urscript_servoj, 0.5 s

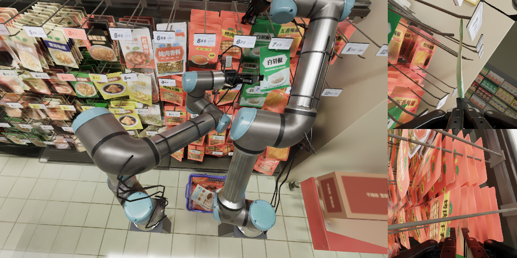R joints 81 -61 20 -77 -71 -269, 735 -151 1494, 49 26 -83, 87 -15 47, 11. L joints 45 -82 102 -193 -120 -209, 475 -214 1401, 25 -96 -10, -80 -27 53, 1. Camera -129 43 1941, 53 1 -85, 5 -100 2
servoj([1.4132, -1.0659, 0.3547, -1.3498, -1.2324, -4.7029]) # right
rq_move(223) # right
servoj([0.7903, -1.4272, 1.7767, -3.3671, -2.0960, -3.6418]) # left
rq_move(252) # left

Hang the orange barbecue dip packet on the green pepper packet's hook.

servoj([1.4104, -1.0832, 0.4381, -1.4029, -1.2272, -4.7032]) # right
rq_move(222) # right
servoj([0.7641, -1.4519, 1.8344, -3.4038, -2.0694, -3.6454]) # left
rq_move(255) # left
